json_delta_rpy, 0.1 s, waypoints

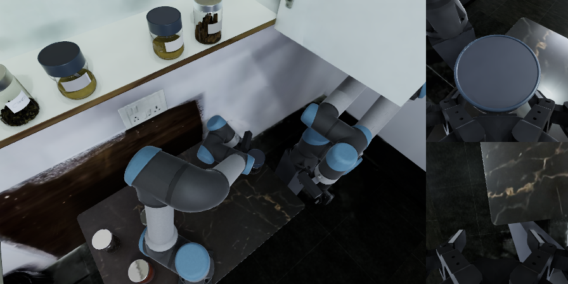R -134 -109 238, 1 1 -100, 97 -25 0, 85. L 149 -104 120, -55 -30 -78, -49 87 2, 81. Camera -127 409 1151, 39 -37 -84, -69 -72 0

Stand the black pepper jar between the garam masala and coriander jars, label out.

{"right": {"position": {"x": 0.0, "y": -0.2, "z": -0.2}, "rotation": {"roll": -0.1, "pitch": 0.0, "yaw": 0.0}}, "left": {"position": {"x": 18.4, "y": -37.6, "z": 62.7}, "rotation": {"roll": 6.1, "pitch": -4.5, "yaw": 9.5}, "grip": 0.49}}
